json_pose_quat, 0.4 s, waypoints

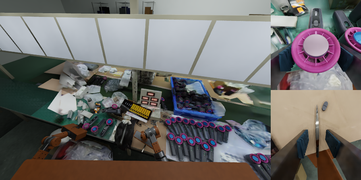R 329 -80 37, 22 -14 -97, -51 -86 0, 34. L 442 435 40, 64 -29 -71, -42 -91 -1, 57. Base. Camera 57 -1 821, 75 1 -66, 1 -100 0
{"right": {"position": [0.329, -0.080, 0.037], "rotation": [0.036, 0.956, -0.263, 0.127], "gripper": 0.034}, "left": {"position": [0.442, 0.435, 0.040], "rotation": [0.078, 0.903, -0.199, 0.373], "gripper": 0.057}, "base": [0.000, 0.000, 0.000]}

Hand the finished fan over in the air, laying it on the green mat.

{"right": {"position": [0.335, -0.084, 0.015], "rotation": [0.036, 0.956, -0.262, 0.127], "gripper": 0.026}, "left": {"position": [0.440, 0.435, 0.028], "rotation": [0.081, 0.904, -0.199, 0.370], "gripper": 0.021}, "base": [0.000, 0.000, -0.001]}
